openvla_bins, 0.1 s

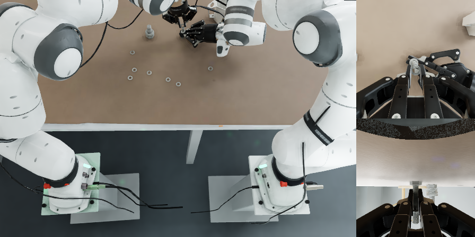R 20 -361 1181, -85 -15 50, -36 87 -35, 10. L 17 -381 1120, 15 24 96, 98 -12 -13, 18. Camera 985, 2 -37 -93

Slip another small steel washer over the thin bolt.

128 128 128 128 128 128 0 128 129 130 128 128 128 1
